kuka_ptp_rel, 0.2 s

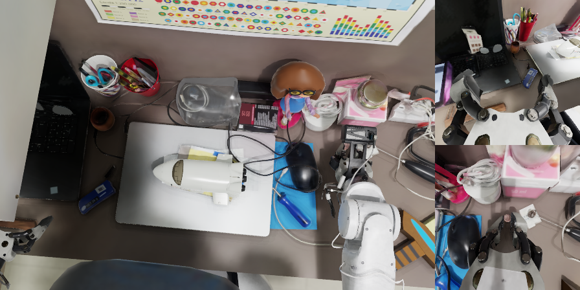R joints -92 -67 97 -110 -67 3 51, 463 -347 39, 77 0 -64, 0 -100 0, 14. L joints 146 -83 -123 -131 66 -33 4, 255 351 150, 94 -23 -26, -25 -97 -2, 120. Camera 203 -59 1029, 23 2 -97, 9 -100 0

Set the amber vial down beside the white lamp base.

R: PTP_REL {A1 -0.06, A2 -0.13, A3 0.06, A4 0.10, A5 -0.15, A6 0.03, A7 -0.26}
R: GRIP(53.1)
